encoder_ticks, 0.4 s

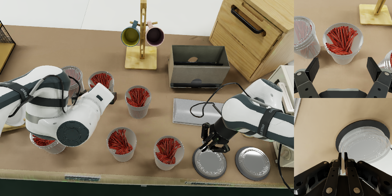R joints 28 -20 -19 -158 24 125 53, 293 -233 43, -27 38 -88, -84 -55 2, 9. L joints -17 -24 -12 -155 79 163 -101, 457 184 151, 77 4 -64, 5 -100 0, 88. Camera 2 6 857, 53 -1 -85, 3 -100 4
2371,1816,1835,245,2324,3465,2656,9,1858,1771,1908,280,2949,3898,898,88

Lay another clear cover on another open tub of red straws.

2377,1832,1830,242,2343,3483,2632,0,1858,1771,1908,280,2949,3898,898,88
